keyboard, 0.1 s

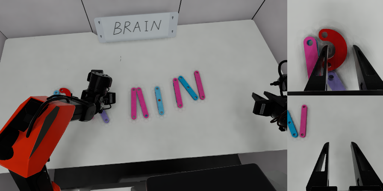R 373 553 243, -7 62 78, 99 -1 10, 33. L -163 698 314, 1 78 62, 100 0 -2, 38. Camera 712, 0 91 40, 100 0 0

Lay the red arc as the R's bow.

R> x1 L> z2
